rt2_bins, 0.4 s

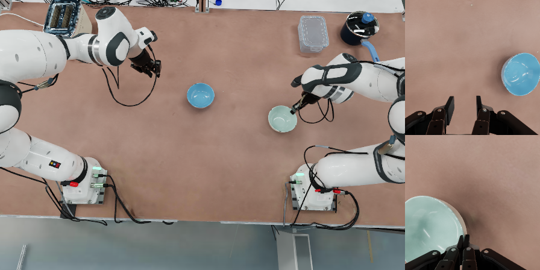R 314 -450 73, -18 24 -95, 56 -77 -30, 4. L 422 211 191, -2 -27 -96, -14 -95 27, 36. Camera -155 -12 1124, 30 0 -95, 3 -100 1

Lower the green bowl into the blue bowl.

0 133 144 148 128 128 128 255 128 133 130 128 128 127 152
